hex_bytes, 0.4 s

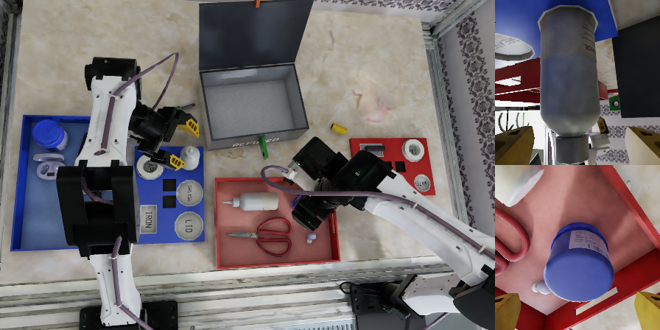R 300 769 93, 7 100 -6, 64 0 77, 78. L 12 758 202, 74 62 -26, 37 -5 93, 60. Camera 860, 18 96 22, 98 -19 0

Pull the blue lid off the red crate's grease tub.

80A8008A480080080027D8008008007FF7FF800589
